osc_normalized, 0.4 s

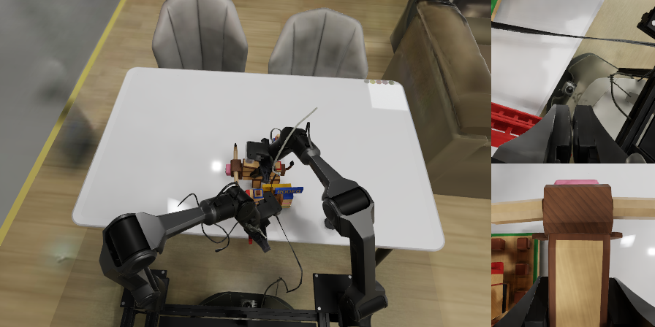R 392 19 89, -3 50 -87, 100 6 0, 31. L 168 -16 100, -1 -30 -95, -88 -46 16, 0. Camera -101 13 960, 51 4 -86, 7 -100 0

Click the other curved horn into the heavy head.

[0.001, 0.002, -0.007, -0.001, -0.005, 0.002, 1.00, 0.000, 0.000, 0.000, 0.000, 0.000, 0.000, 1.00]
